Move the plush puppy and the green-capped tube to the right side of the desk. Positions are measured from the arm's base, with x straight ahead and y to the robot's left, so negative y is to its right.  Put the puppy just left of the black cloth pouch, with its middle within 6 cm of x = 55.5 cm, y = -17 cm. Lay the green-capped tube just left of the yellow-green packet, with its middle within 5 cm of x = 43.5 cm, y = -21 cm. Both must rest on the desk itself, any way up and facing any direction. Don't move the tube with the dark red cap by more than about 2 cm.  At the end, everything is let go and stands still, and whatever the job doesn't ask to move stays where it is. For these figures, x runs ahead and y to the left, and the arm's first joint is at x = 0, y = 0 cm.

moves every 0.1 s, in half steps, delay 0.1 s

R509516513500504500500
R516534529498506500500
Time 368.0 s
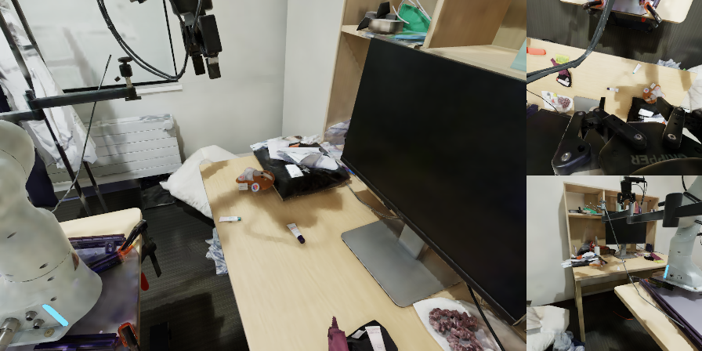C536 R471546394513598488452517586087e368484331

R532566556498516500500
R546592579496524498500
R560612596494532498500
R568624603492538499500
R573624611492544501500
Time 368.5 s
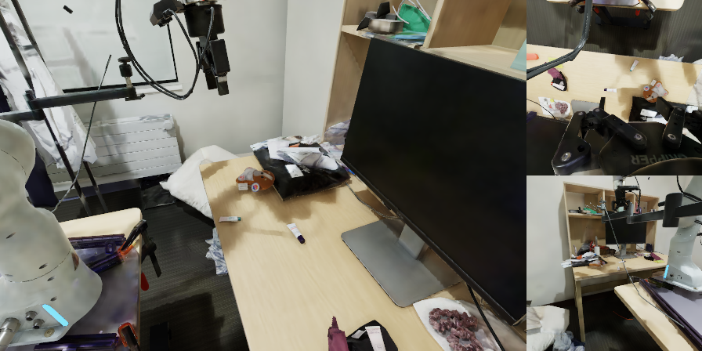C536 R476562406511598484463519591087e380482338

R577620616492548501500
R576618622494552500500
R576618626494554500500
R570622629494556502500
R567624633494556502500
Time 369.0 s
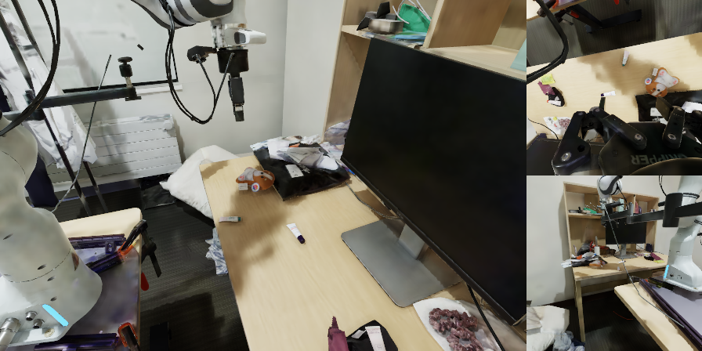C536 R486585425505597476492524597087e408485352

R557626634494554504500
R549626635492554505500
R540628629492550505500
R536630624490546505500
R532638606492538503500
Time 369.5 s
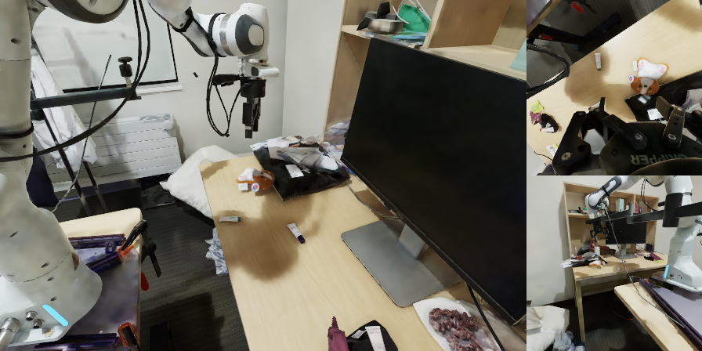C536 R491609447494597475521526594087e434501368

R529646592492534503500
R525632560492524501500
R521616536494514498500
R520578519496508496500
R519548511500506494500
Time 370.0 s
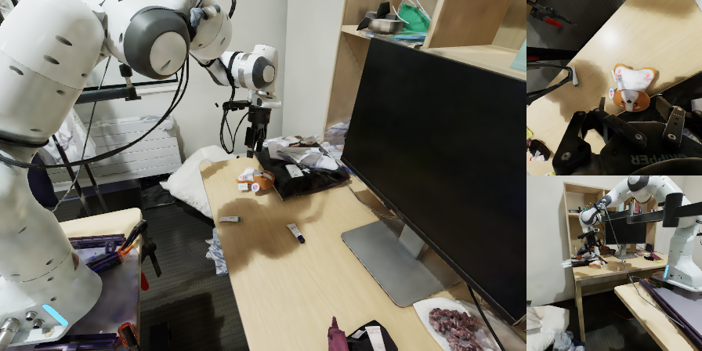C536 R491635456487595472531531590087e444519380

R519518509499504492500
R519502509499502492500
R517494509499502492500
R517494509500502494500
R517496507500502494500
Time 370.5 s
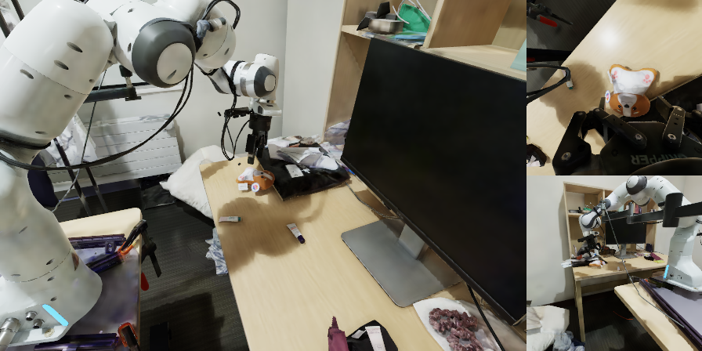C536 R492637457487595472532530590087e446522381

R515496507500502494500
R512498505500502494500
R506500504
R504502504
hold
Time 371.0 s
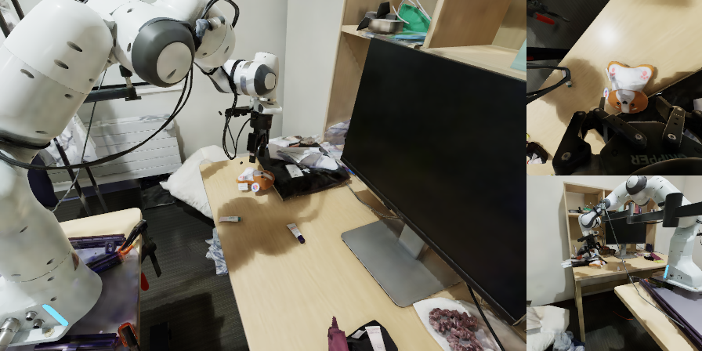C536 R494637457490595472534530589087e445522382

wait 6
R498524494
R495548488
R492572481
R488588475
R486582473
